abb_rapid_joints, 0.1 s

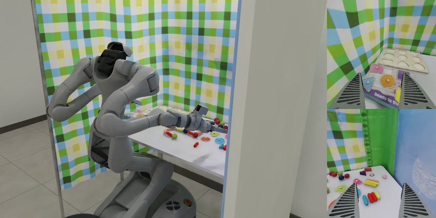R joints -143 7 25 -164 26 -22 -7, 326 -421 176, 88 -32 -35, -35 -94 -2, 119. L joints 125 9 3 -172 -25 51 43, 362 287 152, 82 27 -50, 31 -95 0, 109. Camera -1012 -1138 825, 72 60 -34, 64 -77 0
T_ROB_R: MoveAbsJ [-143.1,6.9,25.4,-164.1,25.8,-22.3,-7.4], vmax, fine, tool0;
T_ROB_R: g_MoveTo 119.1;
T_ROB_L: MoveAbsJ [125.3,9.4,3.3,-172.0,-25.1,50.8,43.5], vmax, fine, tool0;
T_ROB_L: g_MoveTo 109.1;

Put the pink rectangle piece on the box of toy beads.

Stop;
